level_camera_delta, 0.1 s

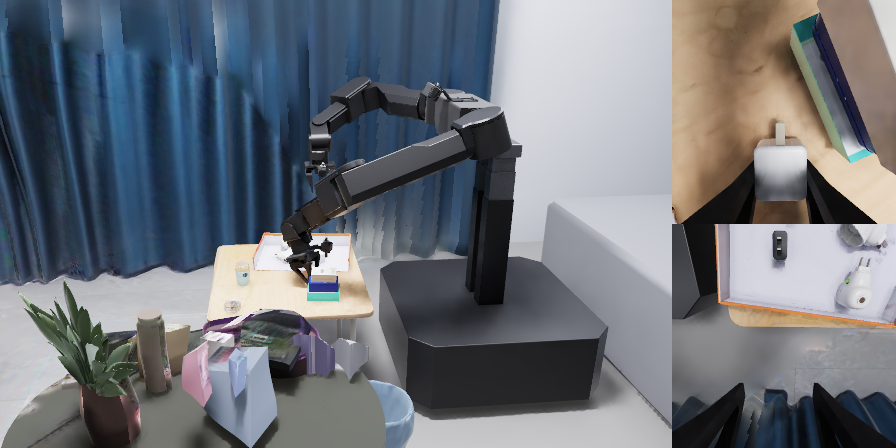R -54 620 2053, 1 100 0, -99 1 -11, 52. L -75 804 1719, 31 94 -16, -43 -2 -90, 34. Camera 824, 0 34 94, 100 0 0

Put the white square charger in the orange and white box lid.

R500500500500500500502 L503477515502486504466
